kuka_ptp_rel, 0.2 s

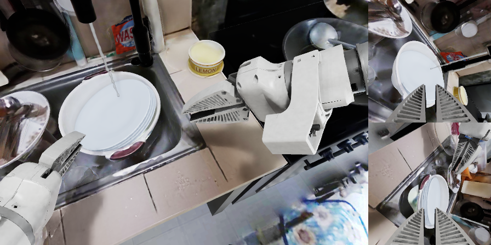R joints -17 -54 -38 -111 -24 15 50, 590 -18 165, 43 64 -63, 36 52 78, 20. L joints 48 -1 -24 -118 -100 62 59, 620 210 137, 79 -32 -53, 28 -57 77, 20. Base. Camera 387 69 497, 49 -17 -86, -34 -94 -1

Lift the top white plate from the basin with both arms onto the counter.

R: GRIP(20.1)
L: GRIP(19.2)
SET_base({forward 9.9, left 0.5, turn_left 0.00})
